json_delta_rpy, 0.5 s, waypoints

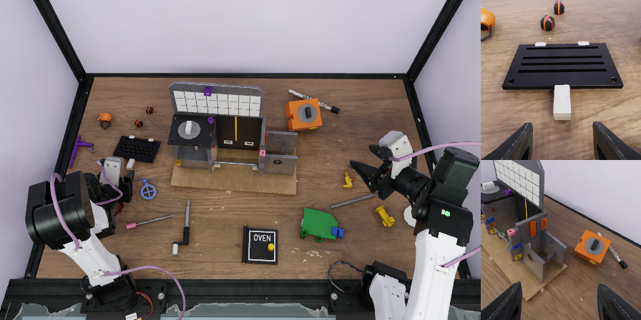R 240 -252 294, 76 55 -34, 62 -77 14, 52. L 341 358 34, 89 -16 -44, -18 -98 0, 43. Camera -178 25 979, 51 -1 -86, 0 -100 1

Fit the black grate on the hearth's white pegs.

{"right": {"position": {"x": -26.3, "y": 9.4, "z": -25.8}, "rotation": {"roll": 5.3, "pitch": 6.0, "yaw": 7.1}}, "left": {"position": {"x": 4.0, "y": -0.1, "z": 0.0}, "rotation": {"roll": 0.2, "pitch": -0.1, "yaw": 0.5}, "grip": 0.44}}
